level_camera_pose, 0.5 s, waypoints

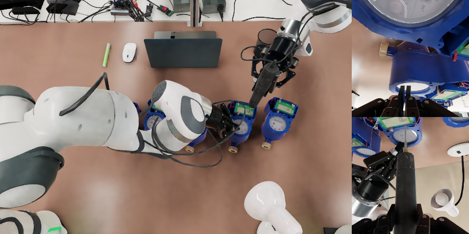R 226 686 409, -51 33 -80, 85 3 -53, 35. L 166 839 350, 70 71 -2, 2 0 100, 4. Camera 957, -5 90 43, 100 5 0
R557671352449533420585503447035 L542710337570571498502500600004

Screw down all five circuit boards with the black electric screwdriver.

R558670351451534420585500448018 L543713338570571499502500600004
